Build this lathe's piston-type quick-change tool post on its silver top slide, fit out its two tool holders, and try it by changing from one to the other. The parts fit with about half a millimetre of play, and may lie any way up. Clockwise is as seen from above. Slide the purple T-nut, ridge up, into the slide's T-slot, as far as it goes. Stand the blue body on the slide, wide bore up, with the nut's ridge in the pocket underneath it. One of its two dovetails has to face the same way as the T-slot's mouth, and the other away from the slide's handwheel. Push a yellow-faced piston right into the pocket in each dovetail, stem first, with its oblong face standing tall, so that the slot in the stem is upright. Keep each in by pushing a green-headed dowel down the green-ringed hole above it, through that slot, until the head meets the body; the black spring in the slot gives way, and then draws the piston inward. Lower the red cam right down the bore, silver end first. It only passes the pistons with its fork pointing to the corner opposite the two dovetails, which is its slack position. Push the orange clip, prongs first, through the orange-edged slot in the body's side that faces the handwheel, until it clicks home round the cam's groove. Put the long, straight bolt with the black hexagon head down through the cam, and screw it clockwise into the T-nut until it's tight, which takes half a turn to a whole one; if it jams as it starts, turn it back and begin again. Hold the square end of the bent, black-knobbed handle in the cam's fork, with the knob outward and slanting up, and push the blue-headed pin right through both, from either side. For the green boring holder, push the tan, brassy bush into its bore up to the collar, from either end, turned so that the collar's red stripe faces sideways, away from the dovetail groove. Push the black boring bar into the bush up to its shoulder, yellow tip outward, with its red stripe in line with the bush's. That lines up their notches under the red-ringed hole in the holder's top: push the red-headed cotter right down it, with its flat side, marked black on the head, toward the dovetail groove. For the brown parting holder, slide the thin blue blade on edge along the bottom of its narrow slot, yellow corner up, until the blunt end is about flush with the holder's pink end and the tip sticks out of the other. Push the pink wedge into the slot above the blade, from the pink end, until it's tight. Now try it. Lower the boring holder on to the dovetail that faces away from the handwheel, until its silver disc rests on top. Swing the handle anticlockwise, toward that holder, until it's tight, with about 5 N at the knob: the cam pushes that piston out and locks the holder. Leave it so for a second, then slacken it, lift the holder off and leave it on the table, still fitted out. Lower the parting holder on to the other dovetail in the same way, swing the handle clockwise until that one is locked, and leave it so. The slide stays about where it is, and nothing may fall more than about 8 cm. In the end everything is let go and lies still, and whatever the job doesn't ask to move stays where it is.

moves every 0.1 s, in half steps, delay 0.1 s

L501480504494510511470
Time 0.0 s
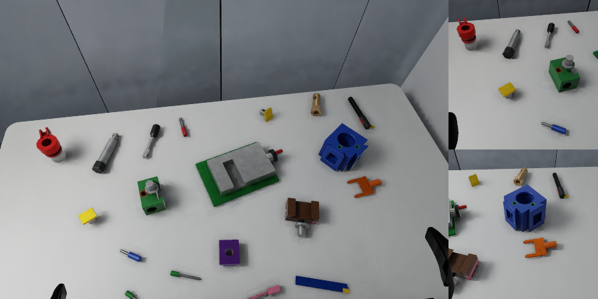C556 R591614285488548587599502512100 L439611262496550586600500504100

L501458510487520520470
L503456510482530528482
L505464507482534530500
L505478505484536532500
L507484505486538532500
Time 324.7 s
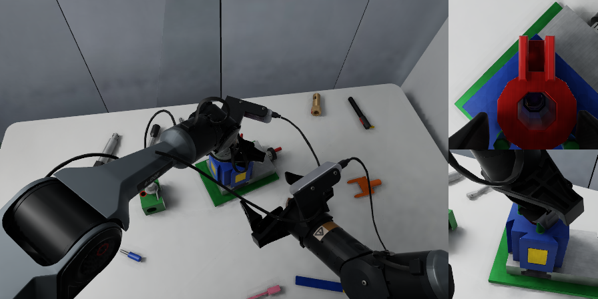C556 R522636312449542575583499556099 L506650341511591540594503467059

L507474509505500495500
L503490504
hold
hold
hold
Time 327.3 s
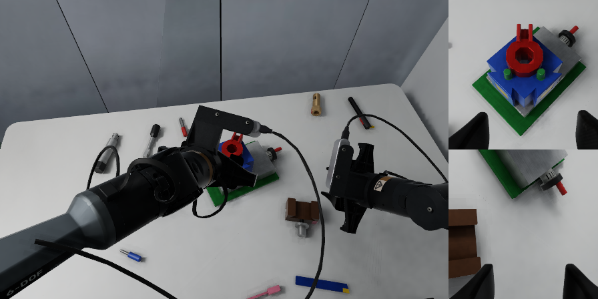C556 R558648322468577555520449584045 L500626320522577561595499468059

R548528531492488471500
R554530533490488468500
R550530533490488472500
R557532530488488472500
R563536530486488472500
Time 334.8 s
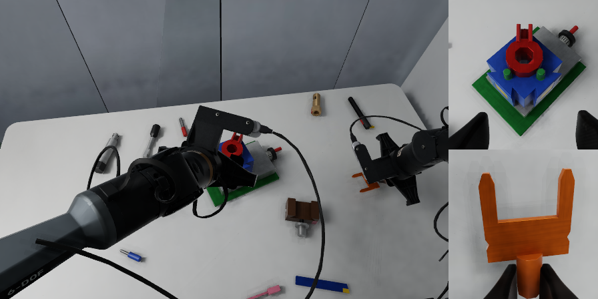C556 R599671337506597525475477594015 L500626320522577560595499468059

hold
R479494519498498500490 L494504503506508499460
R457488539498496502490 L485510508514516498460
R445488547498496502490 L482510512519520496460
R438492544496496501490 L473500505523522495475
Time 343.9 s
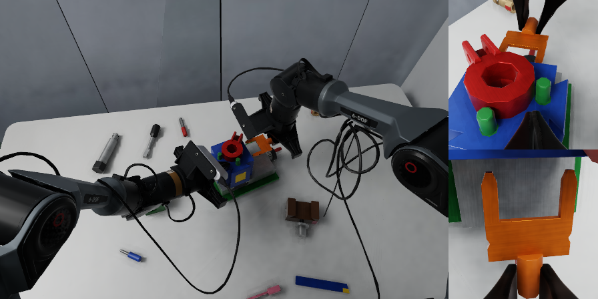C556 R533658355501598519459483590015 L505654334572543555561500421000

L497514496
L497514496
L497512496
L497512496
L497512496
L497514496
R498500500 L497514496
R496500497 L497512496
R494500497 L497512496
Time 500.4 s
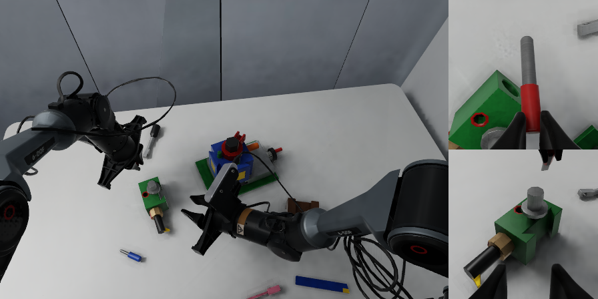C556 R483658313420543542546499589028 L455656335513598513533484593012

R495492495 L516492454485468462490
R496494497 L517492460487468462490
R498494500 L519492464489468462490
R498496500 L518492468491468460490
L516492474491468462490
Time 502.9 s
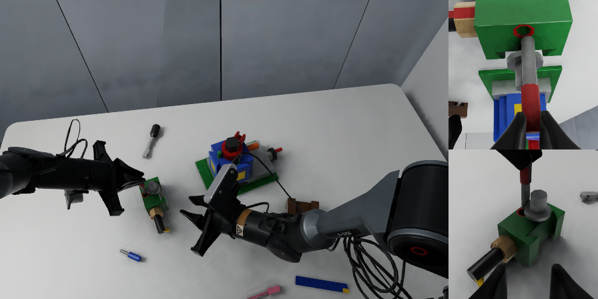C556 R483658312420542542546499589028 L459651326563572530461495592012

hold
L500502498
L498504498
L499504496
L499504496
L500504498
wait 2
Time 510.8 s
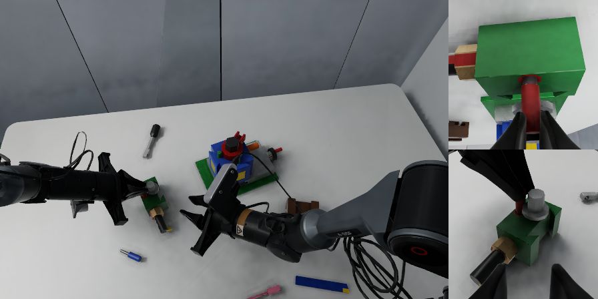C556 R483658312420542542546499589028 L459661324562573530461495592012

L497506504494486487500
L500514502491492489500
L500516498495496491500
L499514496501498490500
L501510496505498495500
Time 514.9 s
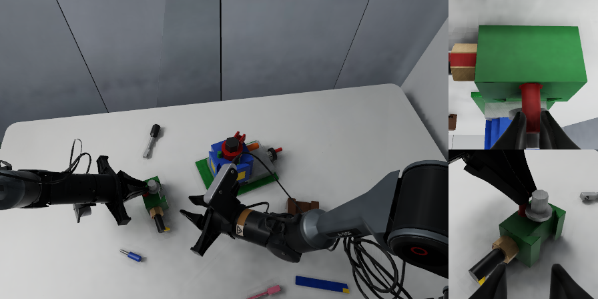C556 R483658312420542542546499589028 L458662325564569534454499589011

L500498502500500500513
L500500502500500500510
L503484506
L504476513506500497500
L504474513506500497500
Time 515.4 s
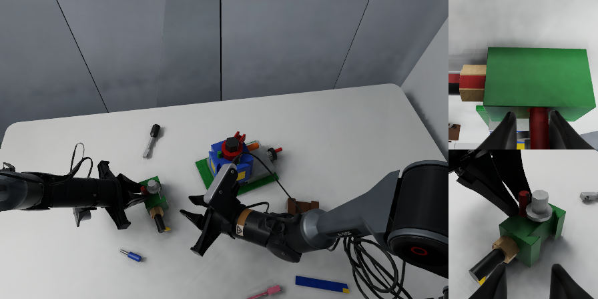C556 R483658312420542542546499589028 L458666324563572531455501589023

L497470508506500497500
L492464503506500497500
L479456493
L470450484
L480462485
L493478491
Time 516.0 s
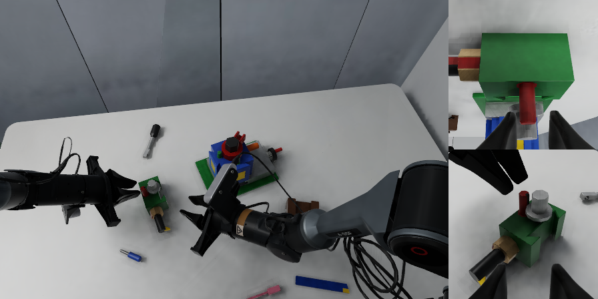C556 R483658312420542542546499589028 L453660324562570534454498589023

L503488494
L504490497
L504490499
L504492499
L504494499
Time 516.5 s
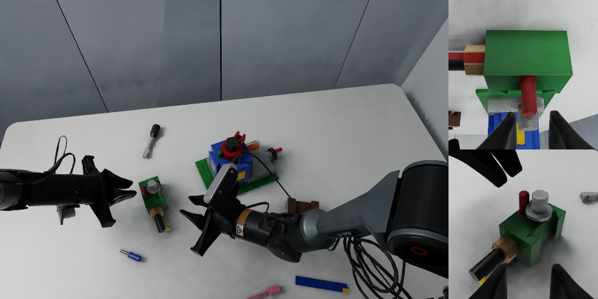C556 R483658312420542542546499589028 L453658323563570533454499589023

L502496500
hold
hold
hold
L501504504507512509521
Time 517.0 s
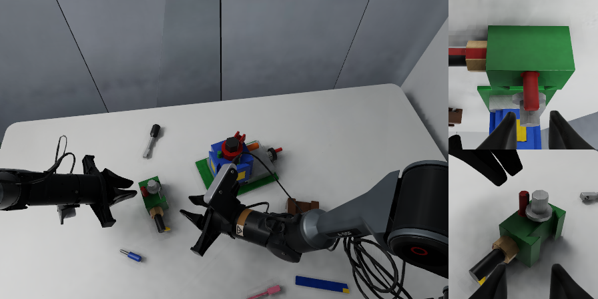C556 R483658312420542542546499589028 L453657323564570533455499589023

L501508508512524518521
L500508514517536524511
L498508518521540527500
L498510518520542529500
L498510518520542529500
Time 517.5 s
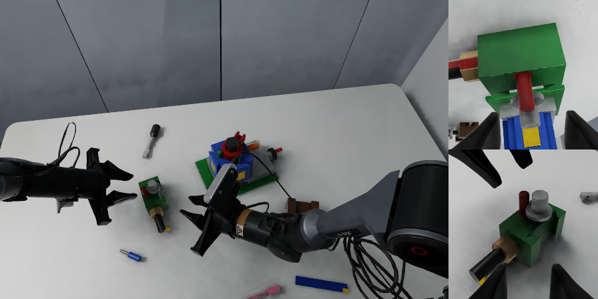C556 R483658312420542542546499589028 L453657324562573528471487595044

L497508520520542529500
L495506522520542529500
L495504524520540529500
L495504526520540529500
L492504527522542529500
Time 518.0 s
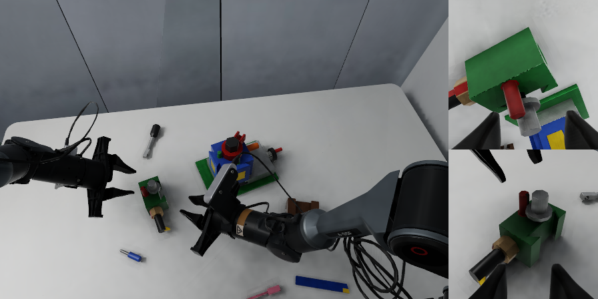C556 R483658312420542542546499589028 L452657326555580522502473596044

L492504529522542529500
L492504531522542529500
L492504533522540529500
L491506535522540529500
L491506537522542529500
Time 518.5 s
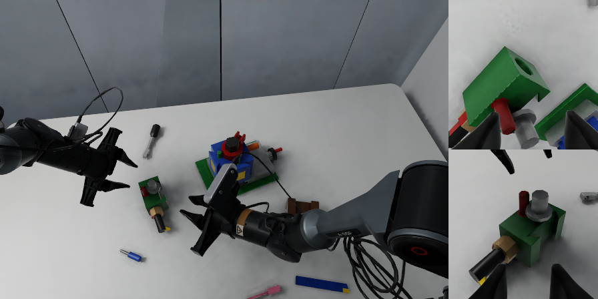C556 R483658312420542542546499589028 L451657330547587518533464587044

L493508539522542529500
L493510541522542529500
L494512546522542529500
L494512548522542529500
L496514548524542529500
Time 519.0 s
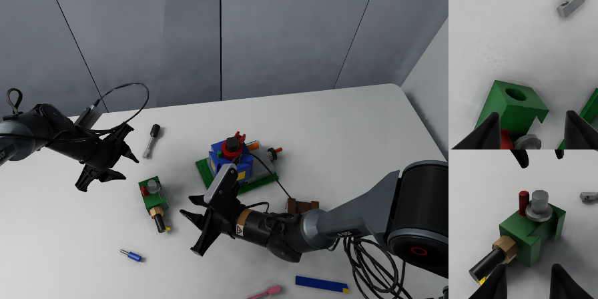C556 R483658312420542542546499589028 L449658335536592517561463570044

L498514548524542529500
L499516550522542529500
L501518553523542527500
L503518555523542527500
L505518555523544527500
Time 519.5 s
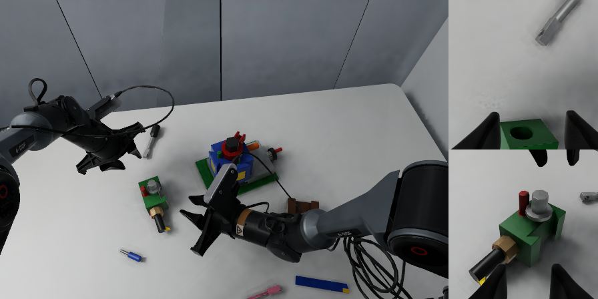C556 R483658312420542542546499589028 L448661342525595520583469545044

L507518555523544527500
L509518556523544527500
L511516556523544527500
L513514556523544527500
L512508544518532518500
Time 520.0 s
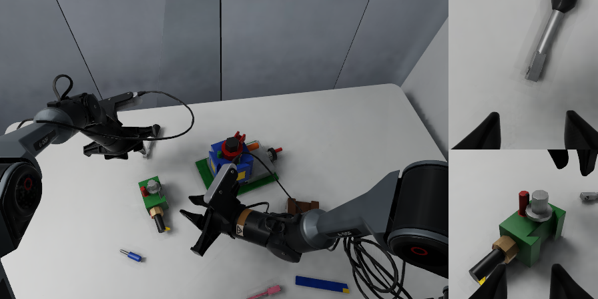C556 R483658312420542542546499589028 L448665350516596525597480516044

L513506540518530517500
L513504540518528517500
L515502542518528517500
L514500534515520512500
L512498530513518510500
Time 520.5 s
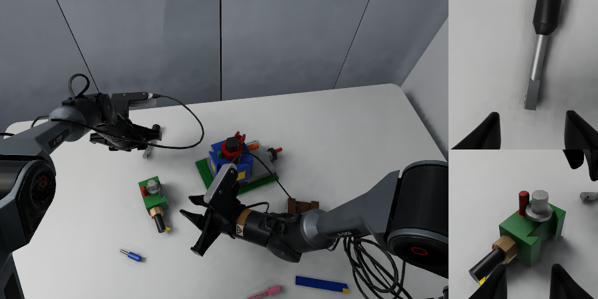C556 R483658312420542542546499589028 L449667355511595529599490497044

L512498530513518510500
L514498534513520512500
L516496534515522512500
L516496532513520512500
L513496526511516508500
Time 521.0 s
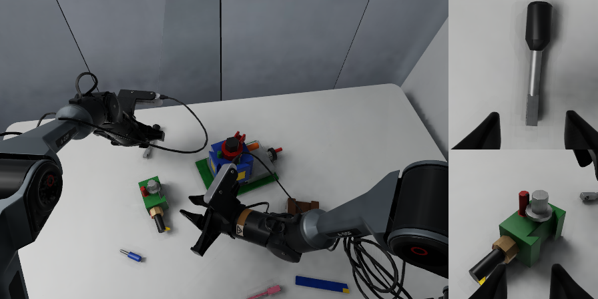C556 R483658312420542542546499589028 L450667358508594532599496486044

L511498522509510505500
L510498517508506503500
L510498517508504501500
L510498517508504501500
L510498517508504501500
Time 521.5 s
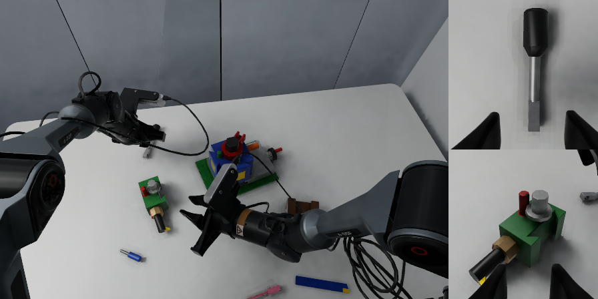C556 R483658312420542542546499589028 L450667359507594533598499482044

L510498513506504501500
L507500509
L501500504
hold
hold
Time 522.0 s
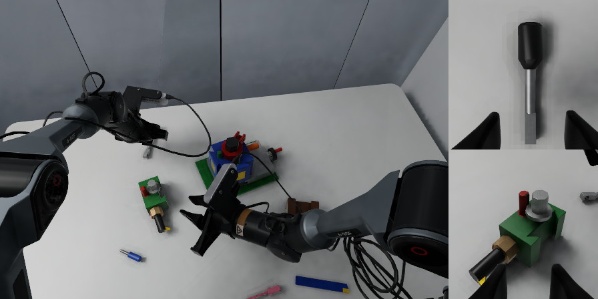C556 R483658312420542542546499589028 L451667361507593536598500481044

hold
L501520506500498500490
L502534512500498500490
L504542515500498500494
L504538513
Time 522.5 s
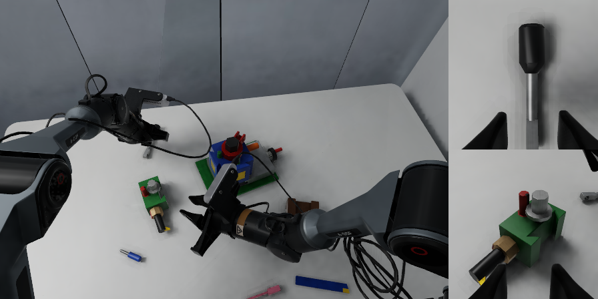C556 R483658312420542542546499589028 L451670363507593536598500480034

L504530513500498498489
L504522513500498498489
L505518511500498498494
L503514506
L503514506
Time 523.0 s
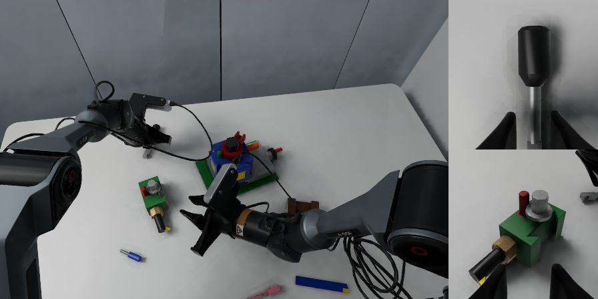C556 R483658312420542542546499589028 L452676365507593536598501480023

L505514507
L503510504
L504508503
L504506503
L504504503
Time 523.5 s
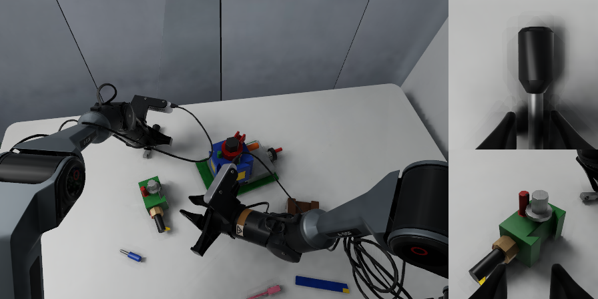C556 R483658312420542542546499589028 L452679366507593536598501480023

L504502503
L504500501500500498477
L504500501500500498477
L504498501500500498491
L504500499500498498493
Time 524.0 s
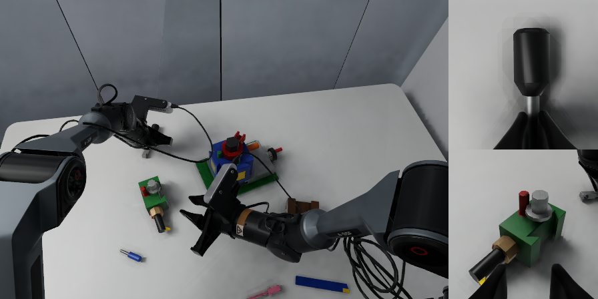C556 R483658312420542542546499589028 L452679366507593536598501480009

L504500499500498498493
L502500498500498498493
hold
hold
hold
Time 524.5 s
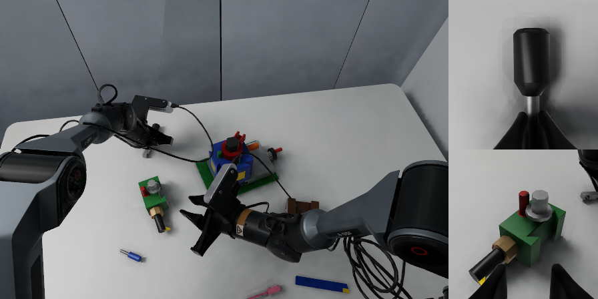C556 R483658312420542542546499589028 L452679366507593536598500480009

hold
L500490498
L500482498
L498462498
L499442496
L499452496
L498468498
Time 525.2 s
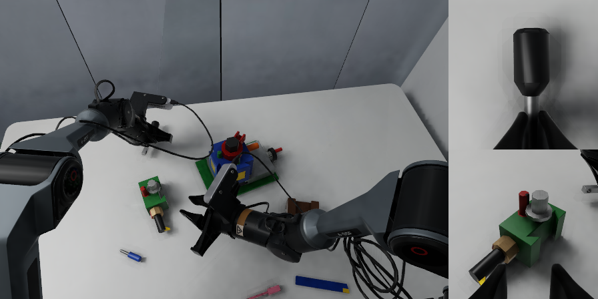C556 R483658312420542542546499589028 L453675366508593536598500480009

L498484502
L498490502
L498490502
L498490502
L498490502
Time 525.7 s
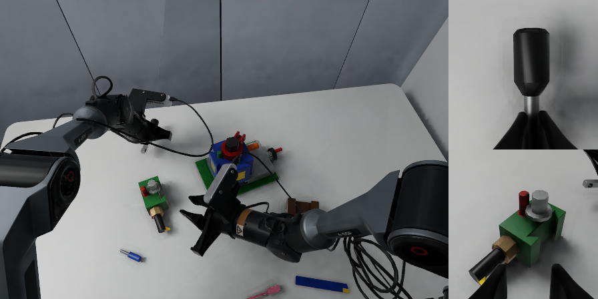C556 R483658312420542542546499589028 L453673365508593536598499481009

L497492504
L498496502
hold
hold
hold
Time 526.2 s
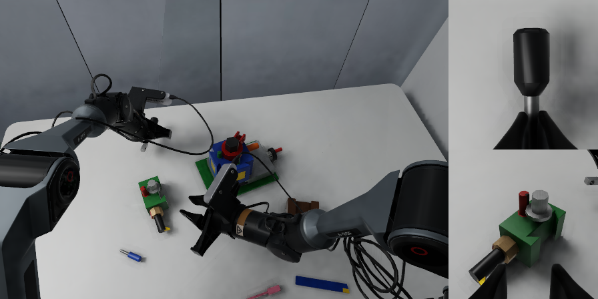C556 R483658312420542542546499589028 L453672366508593536598499481009

R513460508498504500518 L514460502504506501493
R528420514496508499518 L530418502508510501492
R557408528488518498510 L548386500514516502493
R584424539481528493500 L559374500518518502492
R591460542475530491500 L559390496516518502492
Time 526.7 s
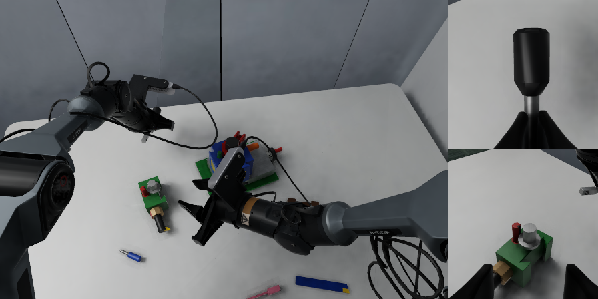C556 R486643315420540545550501587046 L457659366509591540597501477009

R586484538473528490500 L551408493514518502492
R577498530475526491500 L548422490512518502492
R571502526473524492500 L548428486514518504493
R567504525473524494500 L553430483514520502492
R563504525473522494500 L555430481516520502492
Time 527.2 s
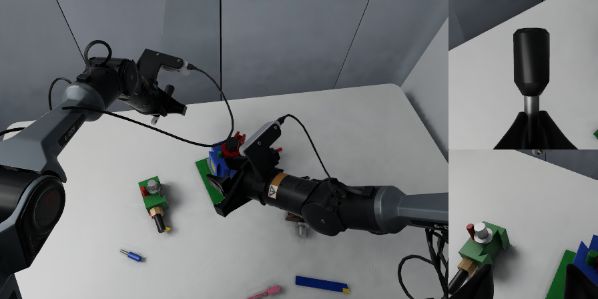C556 R501636322431550553565511575046 L467640365513586548594504466009

R558506522472522496500 L559440478516522502492
R554504521472522498500 L564448474516522502492
R550500521472522500500 L568452475518524502493
R546498520471522502500 L577462482522524501492
R542498520469522504500 L584472489524526501492
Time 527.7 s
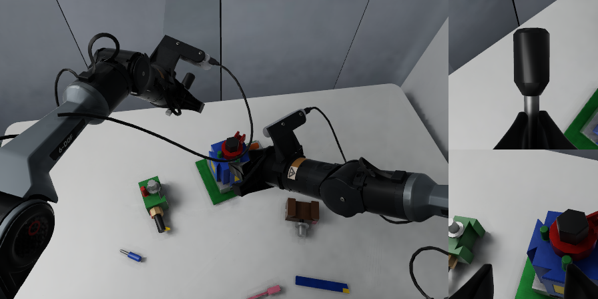C556 R512635327439559553575522562046 L480627360520581555588509454009

R538498517471520504500 L583482495524524499493
R536494519467520508500 L555490499516518500492
R536490521462520511500 L526494503510510499492
R531484524460520515500 L507498505506504501492
R525478524459518517500 L503500504
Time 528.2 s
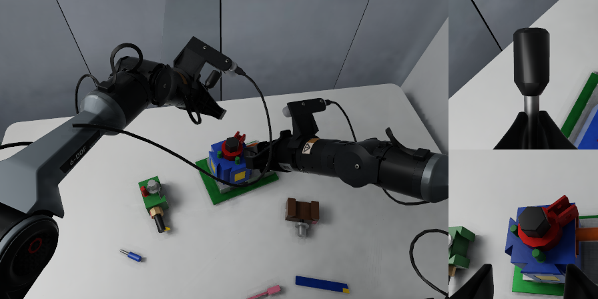C556 R519632332444566549582538543046 L491624359527575560582514445009

R516470528461514521500 L503500504
R510466532461512523500 L503500504
R499458540460508527500
R494456546460506529500
R487456551466502530500
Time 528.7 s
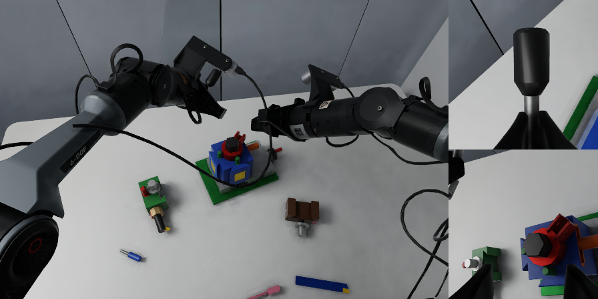C556 R521622340437567540577559523046 L491624360527574561582515445009

R483456554470498530500
R484466548474496527500
R477472551480494526500
R471478555483492524500
R468480556487492522500
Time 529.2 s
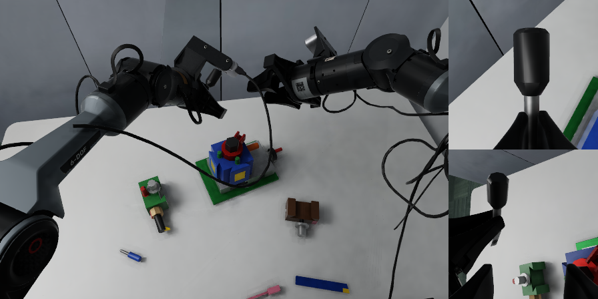C556 R518612353425558532564576512046 L491624360528574561582515445009

R477488537490494517500
R474502527492494511500
R469512518493494507500
R468518516493494505500
R470520512494496503500
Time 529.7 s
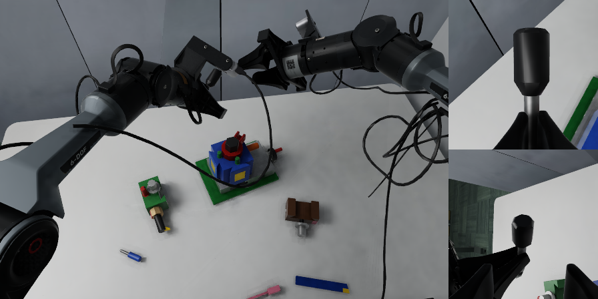C556 R513610362420552530556582510046 L491624360528574561582515445009

R473516506494496503500
R475514505494496503500
R477512505494496503500
R479514503496496503500
R479514503496496503500
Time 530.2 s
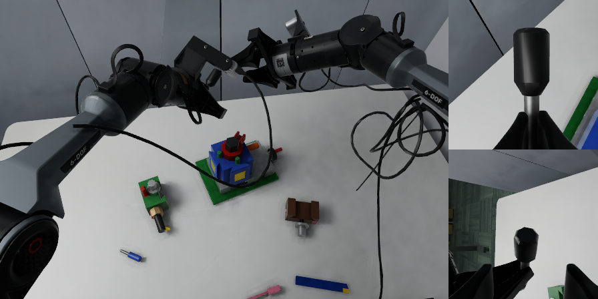C556 R509611365419551528555583510046 L491624360528574561582515445009

R480514501496496503500
R486510502496496503500
R490510499
R492508497
R495508495
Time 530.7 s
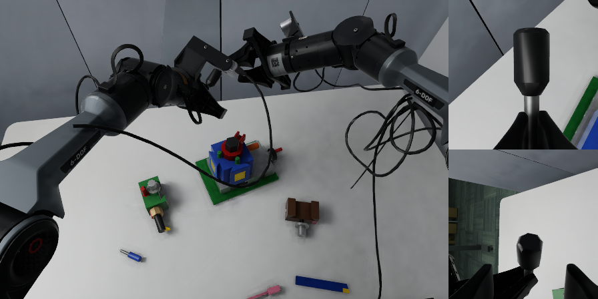C556 R507612366418550527553584509046 L491624360528574561582515445009

R495510495
R495510495
R497508496
R498504498
hold
hold
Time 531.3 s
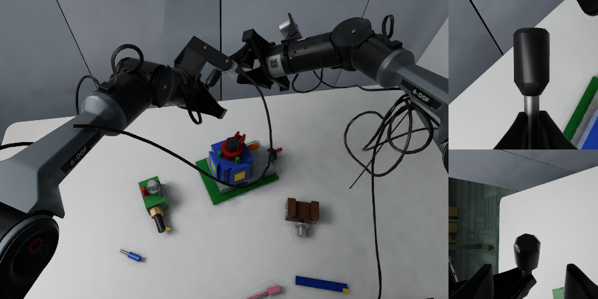C556 R507613366417549527553584509046 L491624360528574561582515445009

hold
hold
hold
R483510506500500500494
R468520510500500500494
R462524511
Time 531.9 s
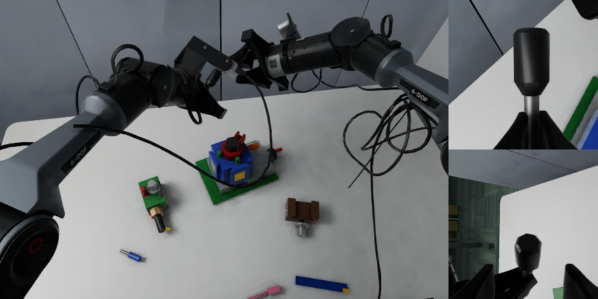C556 R505614366417549526553584509043 L491624360528574561582515445009

R464522509
R472514512500504500494
R478510515502504500494
R482508514
R486506512
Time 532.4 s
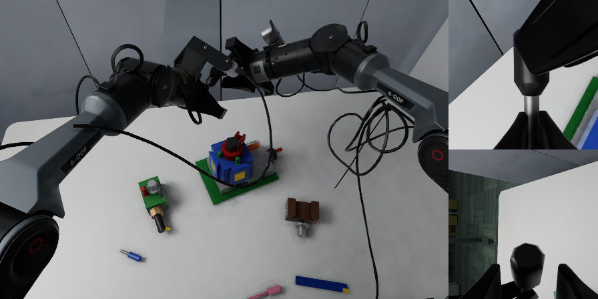C556 R499618367416550523553584510036 L491624360528574561582515445009

R486506512
R486506512
R490504511
R493504509
R495504509
